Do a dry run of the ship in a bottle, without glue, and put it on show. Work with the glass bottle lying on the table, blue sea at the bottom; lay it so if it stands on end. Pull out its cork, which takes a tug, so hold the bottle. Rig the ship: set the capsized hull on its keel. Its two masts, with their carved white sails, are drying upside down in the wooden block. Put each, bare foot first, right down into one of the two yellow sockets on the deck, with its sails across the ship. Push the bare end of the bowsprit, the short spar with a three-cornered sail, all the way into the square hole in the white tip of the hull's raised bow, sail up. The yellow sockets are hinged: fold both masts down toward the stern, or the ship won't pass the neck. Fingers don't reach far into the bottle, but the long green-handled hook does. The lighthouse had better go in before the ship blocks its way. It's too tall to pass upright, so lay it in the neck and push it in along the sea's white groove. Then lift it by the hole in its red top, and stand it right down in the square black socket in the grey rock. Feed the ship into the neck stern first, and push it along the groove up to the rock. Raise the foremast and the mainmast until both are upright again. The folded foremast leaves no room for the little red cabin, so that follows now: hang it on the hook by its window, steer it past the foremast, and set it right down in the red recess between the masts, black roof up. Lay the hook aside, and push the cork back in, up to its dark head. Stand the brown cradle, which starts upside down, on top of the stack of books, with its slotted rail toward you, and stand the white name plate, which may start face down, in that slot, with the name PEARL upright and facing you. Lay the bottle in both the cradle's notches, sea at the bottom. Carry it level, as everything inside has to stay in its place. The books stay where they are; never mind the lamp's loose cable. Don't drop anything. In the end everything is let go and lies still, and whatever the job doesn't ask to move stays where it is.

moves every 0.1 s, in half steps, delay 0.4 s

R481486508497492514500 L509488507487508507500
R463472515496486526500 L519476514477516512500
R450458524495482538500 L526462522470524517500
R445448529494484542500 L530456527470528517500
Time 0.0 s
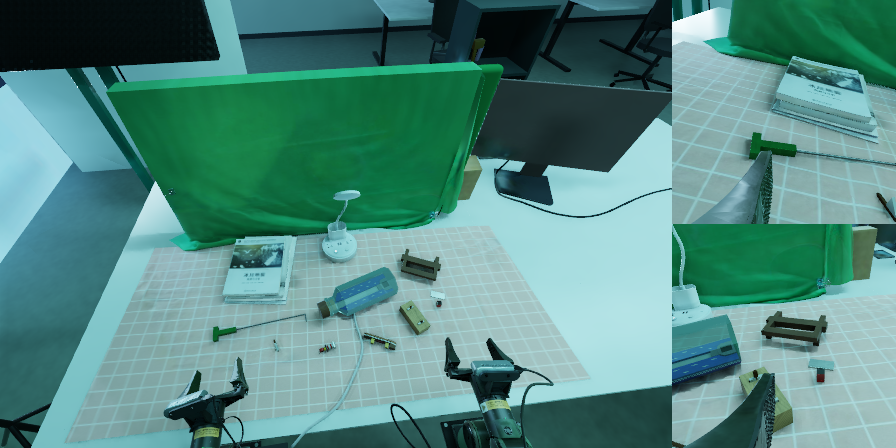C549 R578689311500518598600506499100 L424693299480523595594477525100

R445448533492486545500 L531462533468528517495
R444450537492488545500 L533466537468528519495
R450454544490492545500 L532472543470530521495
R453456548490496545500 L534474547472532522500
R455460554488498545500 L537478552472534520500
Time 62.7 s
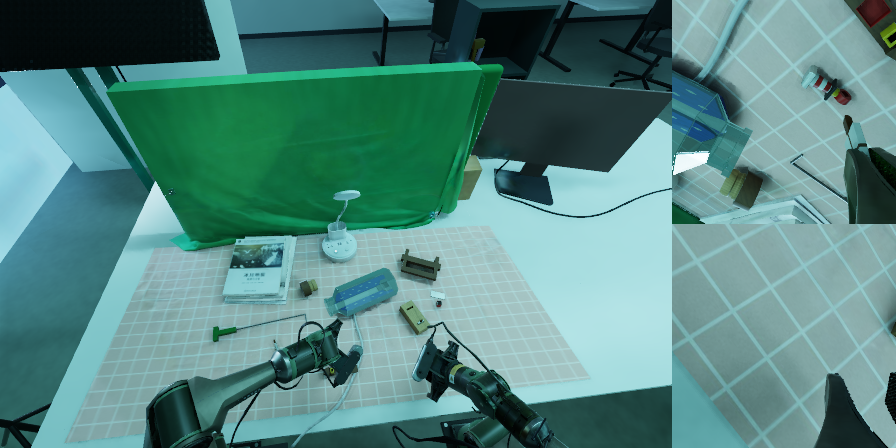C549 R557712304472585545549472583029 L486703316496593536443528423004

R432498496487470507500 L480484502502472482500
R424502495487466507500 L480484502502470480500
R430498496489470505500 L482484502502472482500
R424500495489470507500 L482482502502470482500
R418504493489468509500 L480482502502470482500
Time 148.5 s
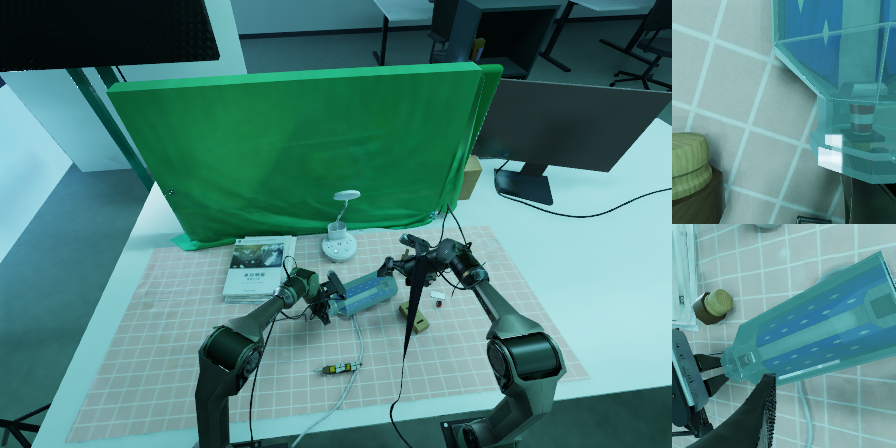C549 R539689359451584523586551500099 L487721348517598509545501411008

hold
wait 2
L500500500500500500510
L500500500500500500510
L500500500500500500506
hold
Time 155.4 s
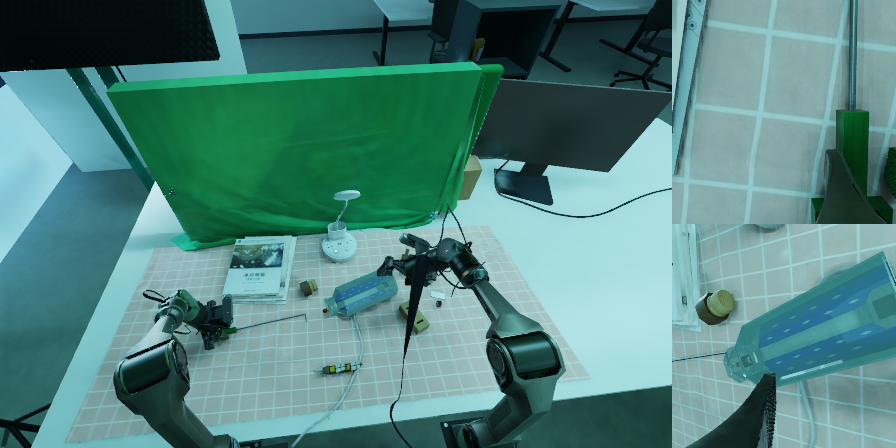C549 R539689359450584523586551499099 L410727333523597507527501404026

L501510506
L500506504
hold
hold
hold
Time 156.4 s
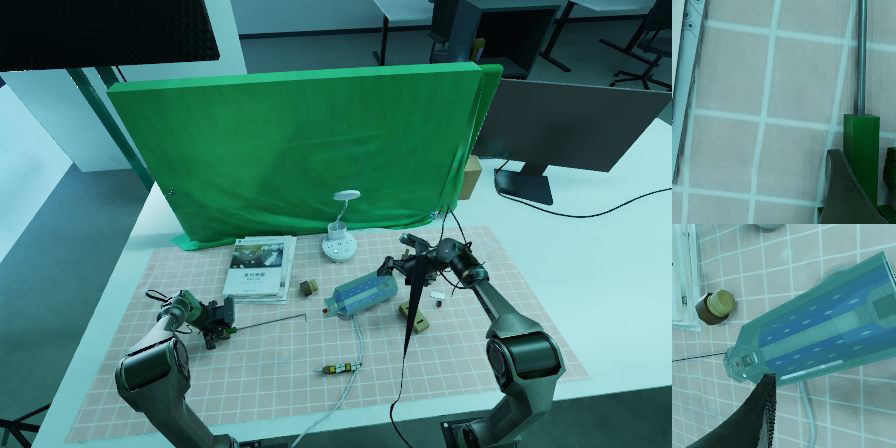C549 R539689359450584523586551499099 L410728334522597507527501404020

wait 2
L507490495500494500490
L515482487500488502490
L524480482500486502490
L528478480502484502490
L526480480502486502490
L524482478502486502490
L524482478502488502490
L524484478502488502490
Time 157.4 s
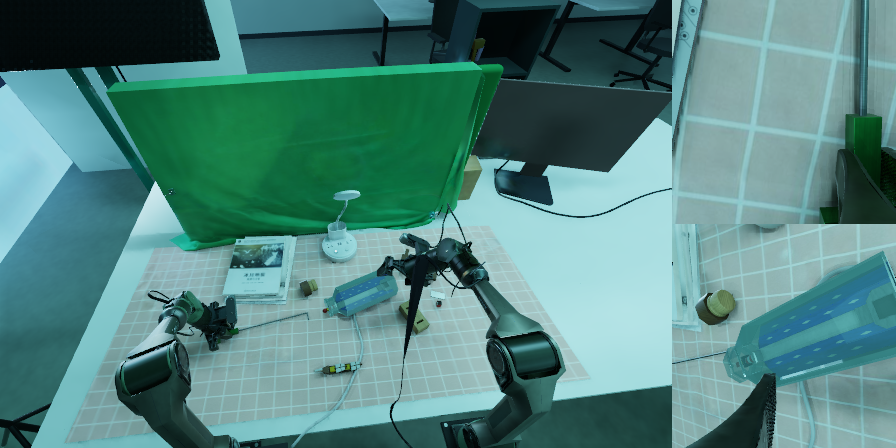C549 R539689359450584523586551499099 L413727332522597507531500405013

L524484478502488502490
L524484478500488502490
L524484476500488502490
L524484476500488502490
L516488483502492502490
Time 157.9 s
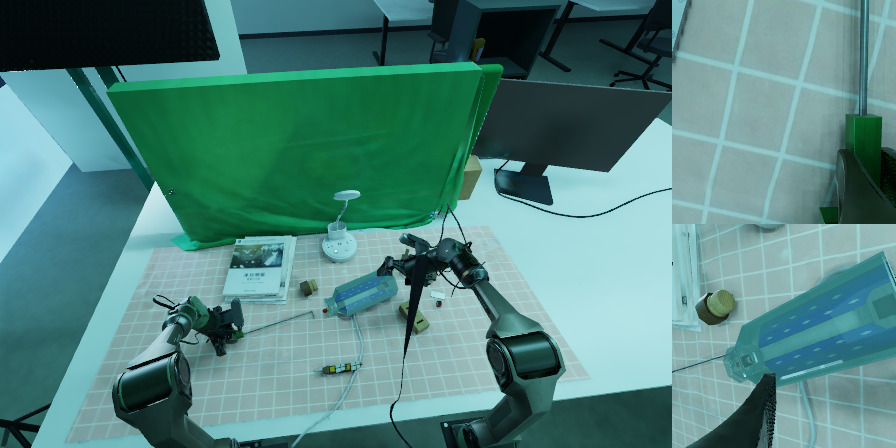C549 R539689359450584523586551499099 L418724328521597509538500407014

L513484485502494502490
L512480483500496502490
L509474489
L505470494502498502490
L503476494
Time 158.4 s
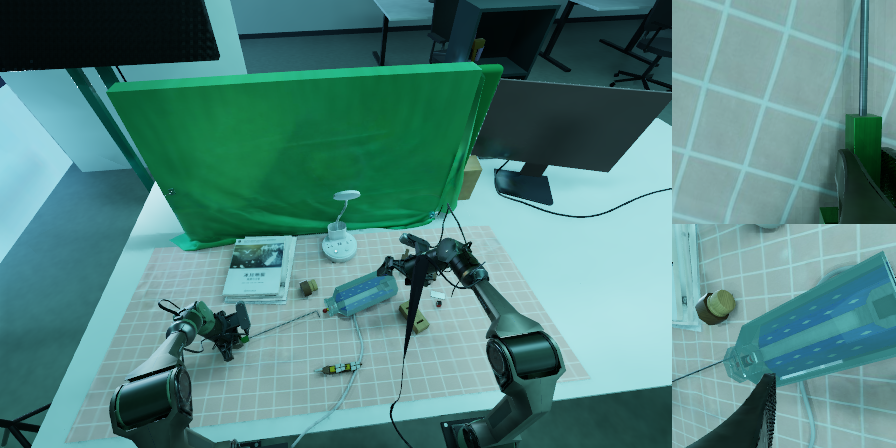C549 R539689359450584523586551499099 L424722324521597509544499410014

L498480498
L498486498
L496488500
L496488500
L496488500
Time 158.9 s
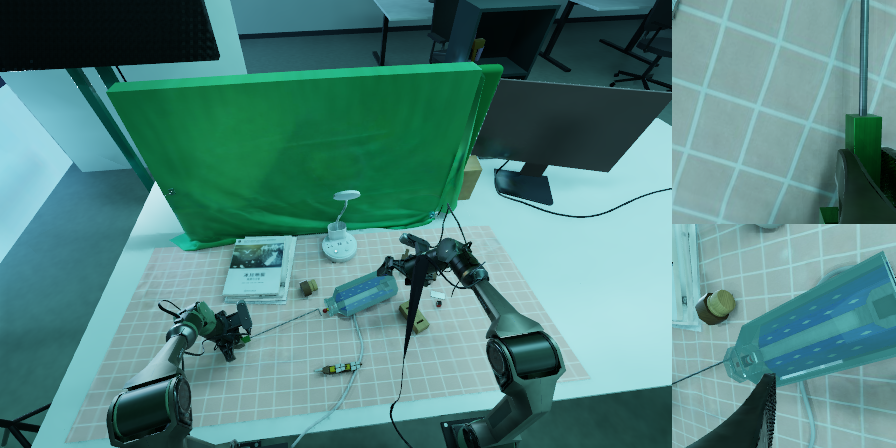C549 R539689359450584523586551499099 L426719323520598510545500411014

L496490500
L498494500
hold
hold
hold
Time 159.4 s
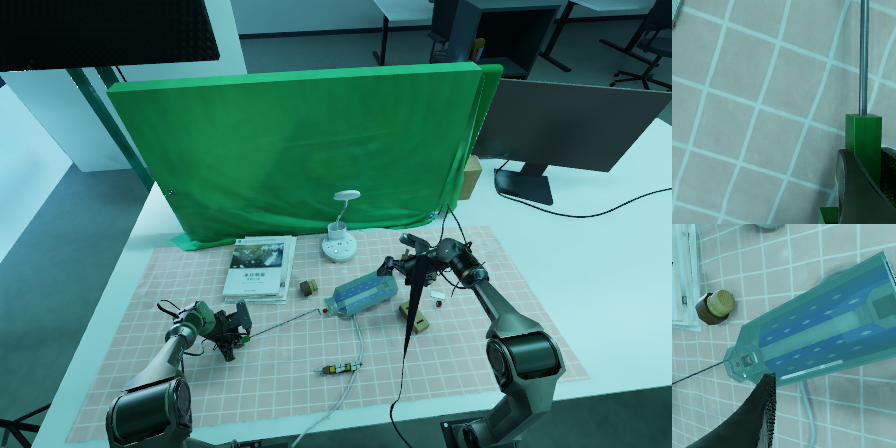C549 R539689359450584523586551499099 L425718323519598510545500411014

hold
L504500502
L507500507500500502490
L513502507
L517502510
L519502510
L519502512
L519504512
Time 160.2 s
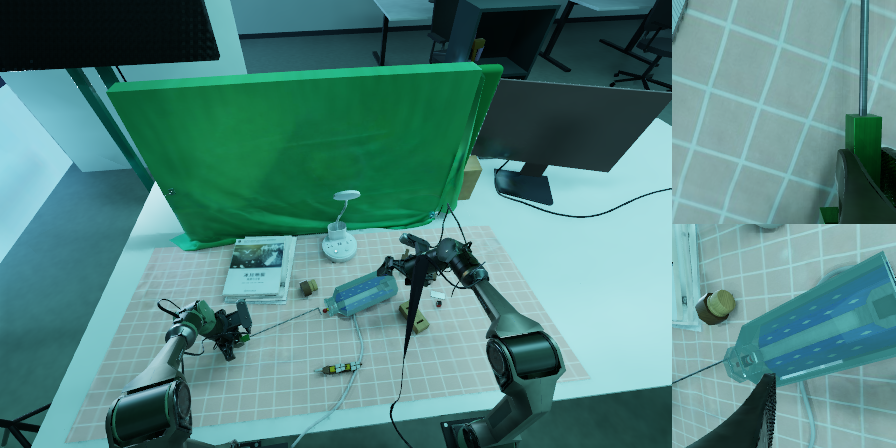C549 R539689359450584523586551499099 L426717323519598510545501411014

L519506512
L519506514
L519508514
L521508514
L525510516498498502490
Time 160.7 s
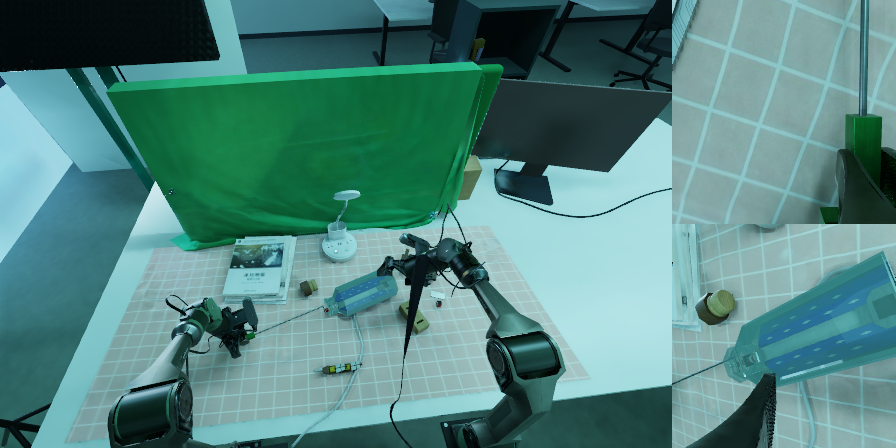C549 R539689359450584523586551499099 L430717325518598510545501411014

L527510516
L529510517
L530508519
L534508521
L538508524
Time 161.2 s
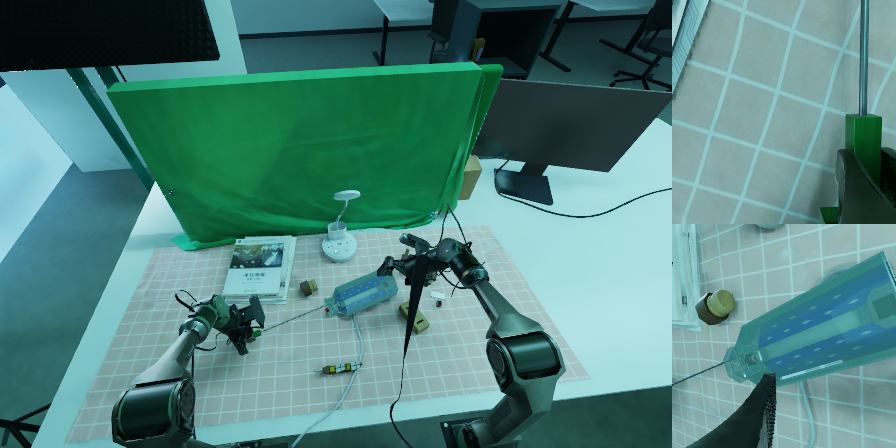C549 R539689359450584523586551499099 L434716326518598509545500411014

L540508524
L542508526
L542508526
L542510526
L542510526
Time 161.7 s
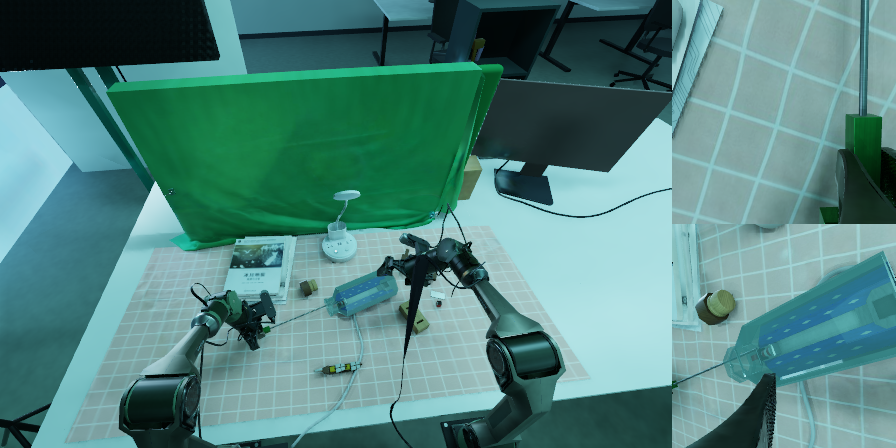C549 R539689359450584523586551499099 L441716329518598508545500411014

L542510526
L544508524
L540508524
L536510521
L530510519502502500490
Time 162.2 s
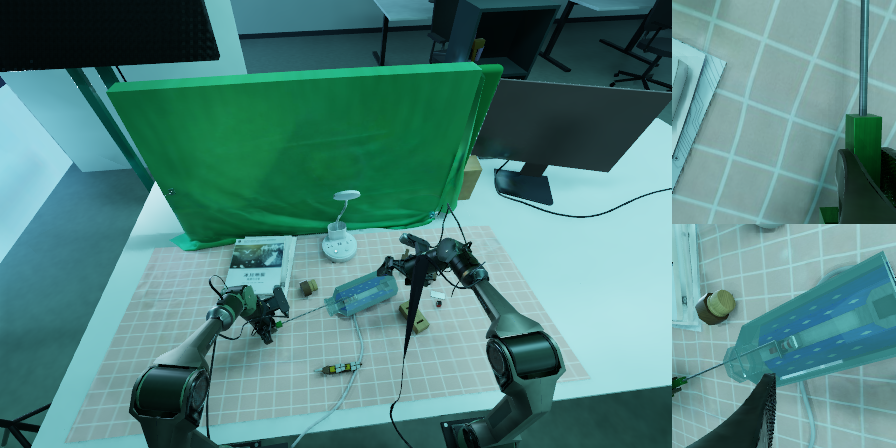C549 R539689359450584523586551499099 L450716333517598508545499411014

L529510517
L519510514
L511510511
L492508503
L478508500504500498490
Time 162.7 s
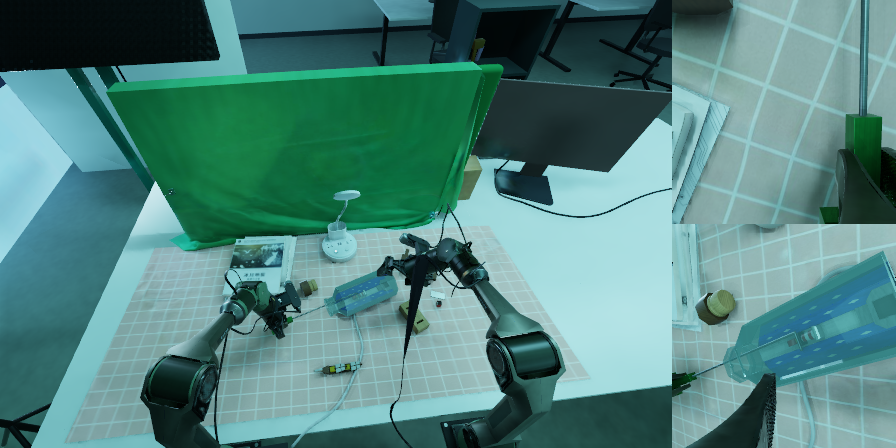C549 R539689359450584523586551499099 L457716336517598509545500411014

L481508492502492498490
L489508485502486498490
L502506480500480500490
L510504481500478500490
L514504481500478500490
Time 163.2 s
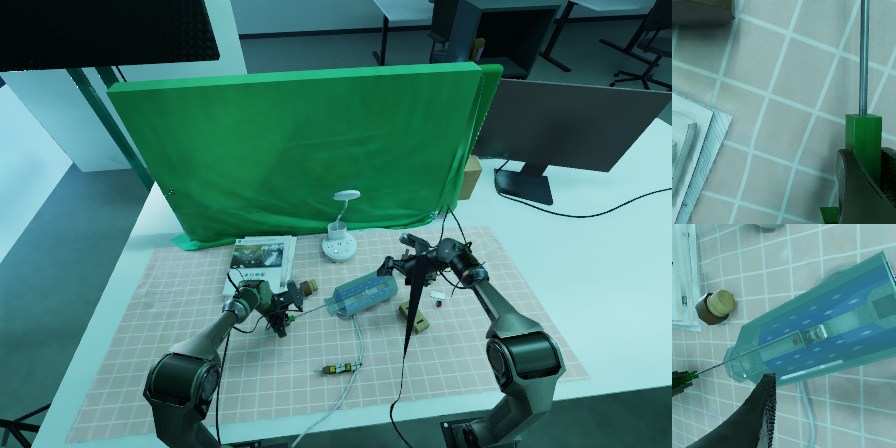C549 R539689359450584523586551499099 L457717337517598509545501411014

L516504481500480500490
L516504481502480500490
L516504483502482500490
L516502483502484502490
L516502483502486502490
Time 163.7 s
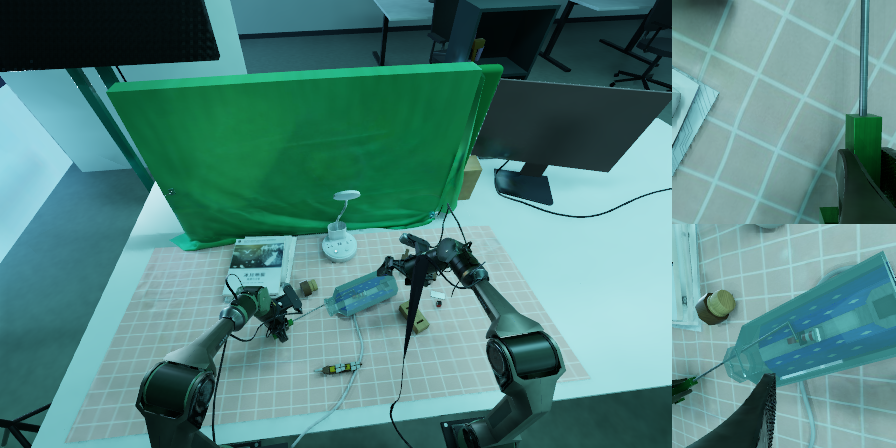C549 R539689359450584523586551499099 L458716333516598510556500417014

L516504495502494502490
L516504505
L513506511502504500490
L512506517
L514506519502506500490
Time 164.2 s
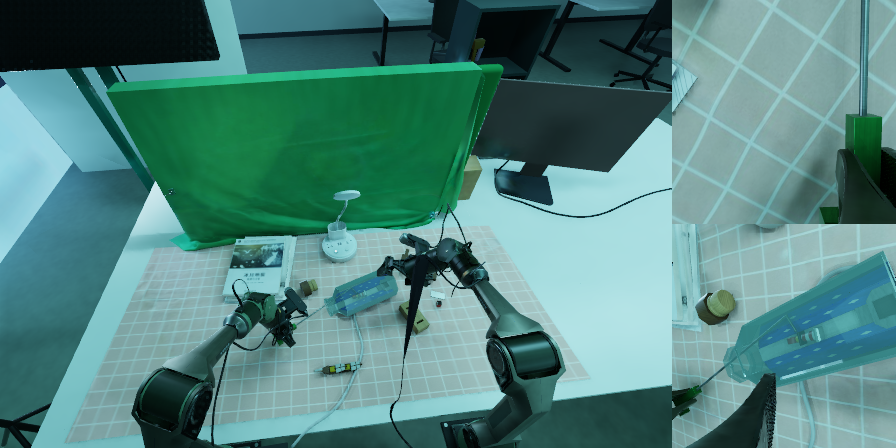C549 R539689359450584523586551499099 L461716329513598511565500424014

L514508517500506500490
L513508513500506500490
L507508509
L506508505
L504508502
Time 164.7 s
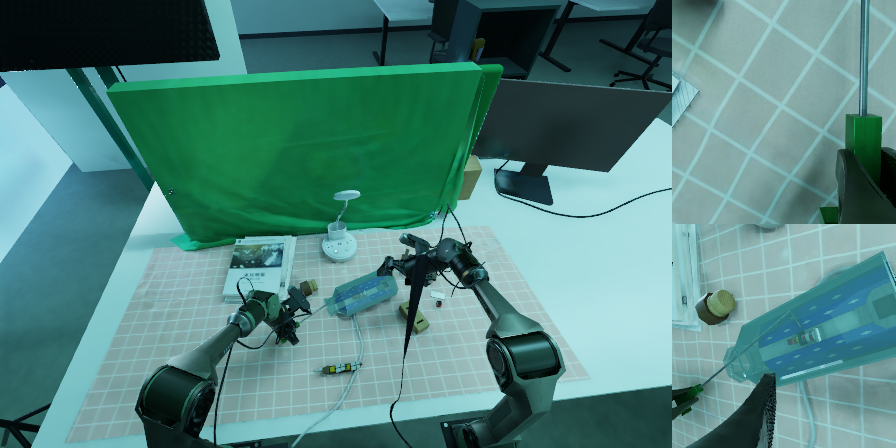C549 R539689359450584523586551499099 L463715331513598512564501423014

L504508500
L504508500
L504508500
L502508500
L502504500
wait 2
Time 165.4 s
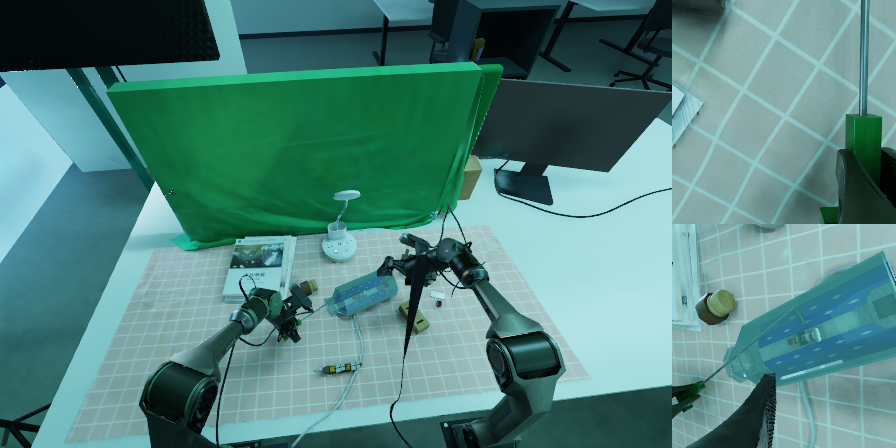C549 R539689359450584523586551499099 L464716332513598512563501423014

hold
L498500496500494500490
L497500492500488500490
L495498484500488500490
L492498479500488502490
L488494477500490502490
L488492481502492502490
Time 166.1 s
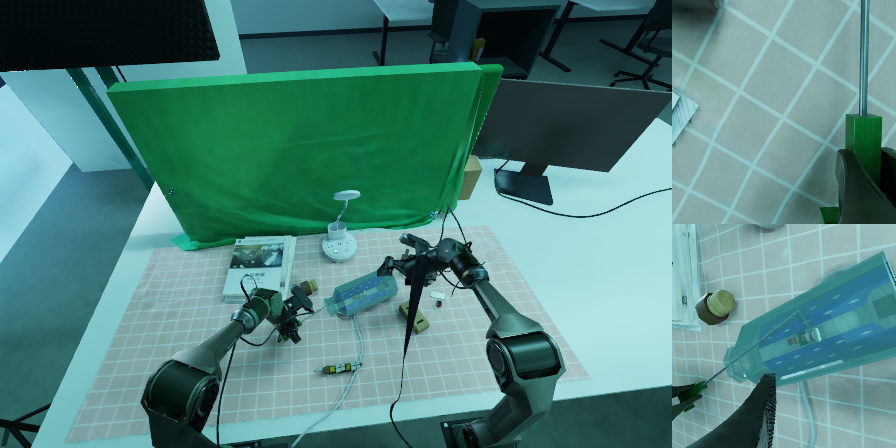C549 R539689359450584523586551499099 L464716332513598511563501422014

L489494485502494502490
L489494485
L487494485500494502490
L487494485
L485494487
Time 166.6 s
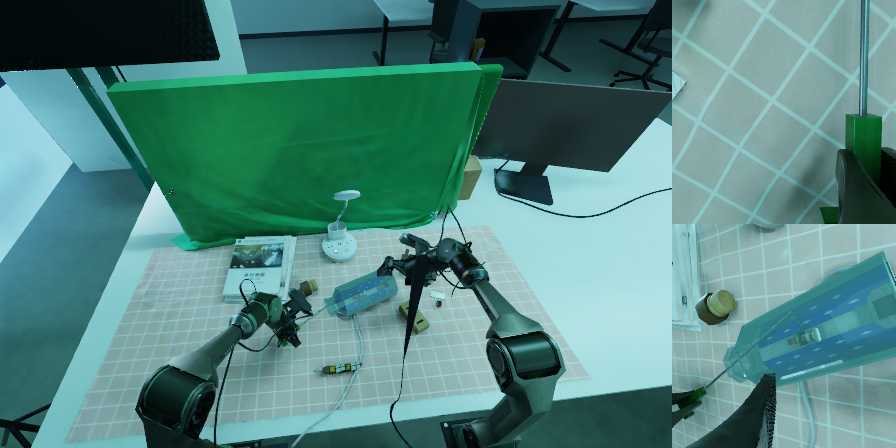C549 R539689359450584523586551499099 L463716329512599511567500426014

L481494486500498504490
L483494488
L487496491
L489498491
L489498493
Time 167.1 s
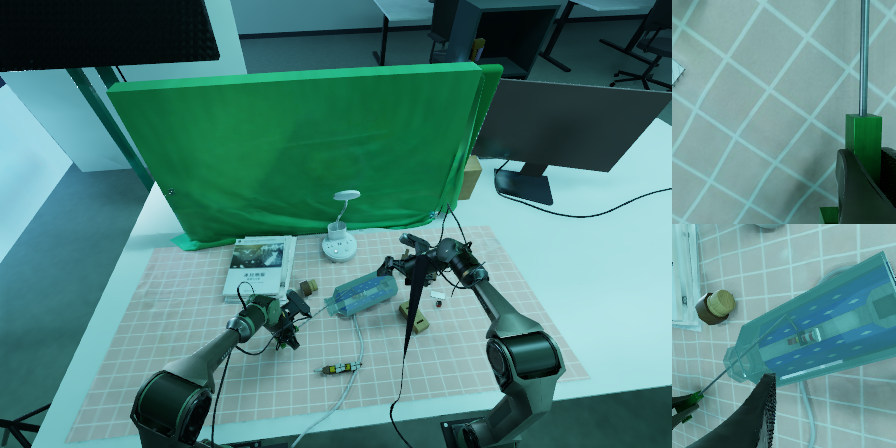C549 R539689359450584523586551499099 L462715327511599511568501427014

L489498493
L489498493
L493500493
L494500495
hold
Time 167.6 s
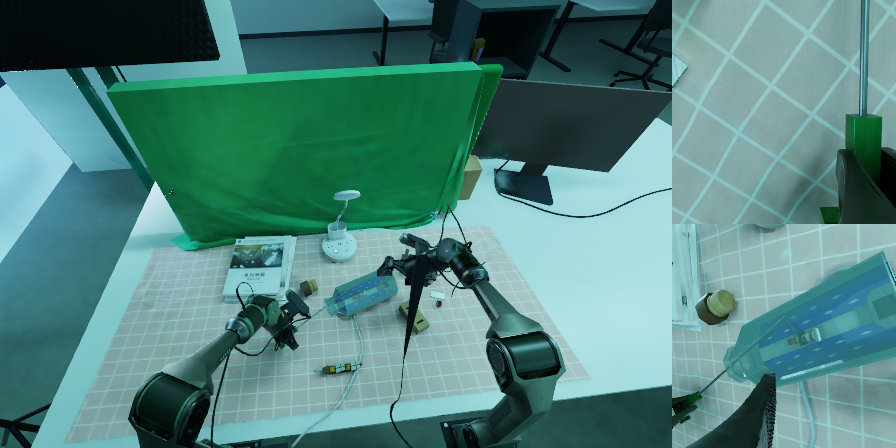C549 R539689359450584523586551499099 L462715327510599512568502426014

hold
hold
hold
hold
L498500504498502500490
